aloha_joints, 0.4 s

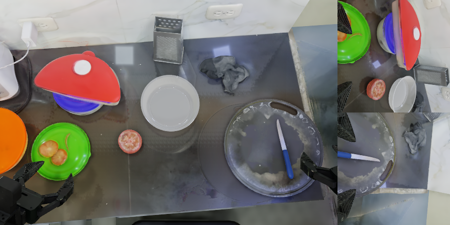R joints 22 -31 -36 -149 -58 83 -4, 363 -321 145, 67 16 -72, 24 -97 0, 84. L joints 43 19 51 -147 20 52 -49, 302 389 156, 73 -30 -61, -37 -93 1, 83. Camera 185 90 1022, 30 0 -95, 1 -100 0
[0.750, 0.326, 0.898, -2.557, 0.352, 0.903, -0.860, 0.88, 0.388, -0.538, -0.623, -2.607, -1.016, 1.448, -0.076, 0.89]

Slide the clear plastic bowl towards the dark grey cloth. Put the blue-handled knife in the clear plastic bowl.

[0.498, 0.478, 0.543, -2.668, 0.384, 1.266, -0.546, 0.64, 0.143, -0.718, -0.324, -2.252, -1.887, 1.460, -1.038, 0.65]
